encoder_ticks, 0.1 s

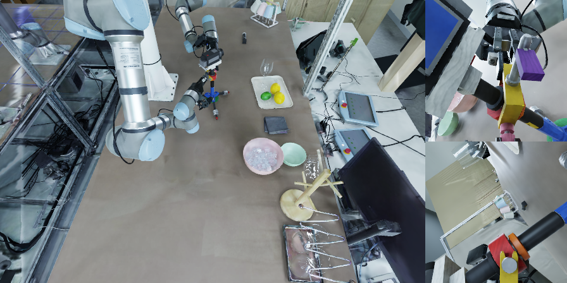R joints 20 -79 86 33 85 138, 346 -151 229, 32 95 -1, -55 18 -82, 18. L joints -26 -126 -87 -165 -102 41, 396 -71 214, 19 -87 -46, -66 24 -72, 16. Camera 439 -1150 1009, -3 58 -82, 100 6 0
2271,1153,3029,2427,3019,3619,18,1757,615,1057,172,889,2520,16

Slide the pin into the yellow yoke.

2271,1153,3029,2427,3019,3619,0,1760,610,1060,173,890,2520,0
